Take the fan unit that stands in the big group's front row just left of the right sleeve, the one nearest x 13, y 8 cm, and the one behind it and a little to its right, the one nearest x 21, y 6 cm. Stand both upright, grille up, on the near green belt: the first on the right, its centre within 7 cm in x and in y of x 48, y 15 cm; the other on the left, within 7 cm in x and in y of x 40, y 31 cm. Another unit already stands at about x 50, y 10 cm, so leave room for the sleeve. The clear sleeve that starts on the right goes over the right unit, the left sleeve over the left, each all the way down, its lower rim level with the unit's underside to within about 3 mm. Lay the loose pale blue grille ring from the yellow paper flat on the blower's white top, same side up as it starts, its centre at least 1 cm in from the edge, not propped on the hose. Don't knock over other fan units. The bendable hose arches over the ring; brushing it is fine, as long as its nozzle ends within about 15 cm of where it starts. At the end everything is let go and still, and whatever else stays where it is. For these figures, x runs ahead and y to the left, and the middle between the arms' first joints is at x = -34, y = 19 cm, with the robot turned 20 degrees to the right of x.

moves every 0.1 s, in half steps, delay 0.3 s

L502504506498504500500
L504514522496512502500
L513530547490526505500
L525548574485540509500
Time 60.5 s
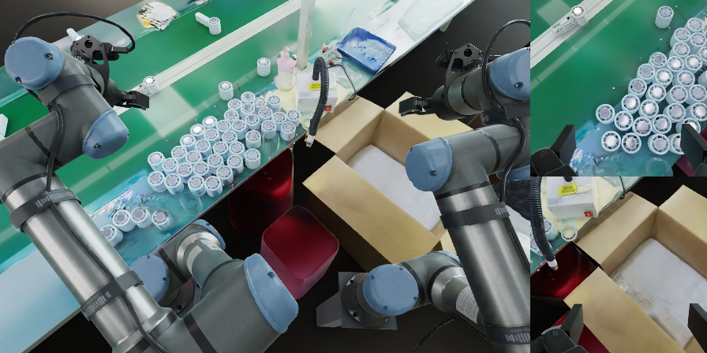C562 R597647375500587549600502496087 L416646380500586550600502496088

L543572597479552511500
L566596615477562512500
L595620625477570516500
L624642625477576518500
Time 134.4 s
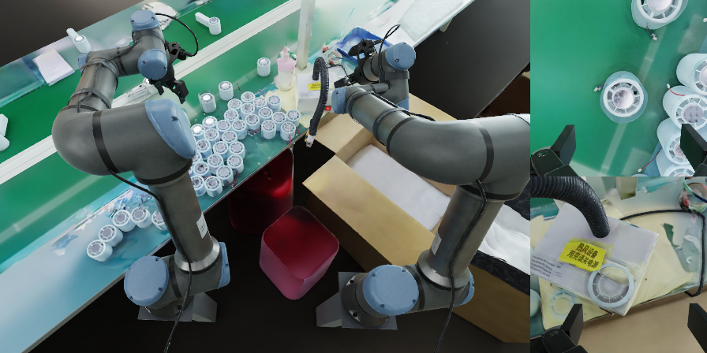C562 R576710464474582551590501544087 L417714447500600500589500455087

done
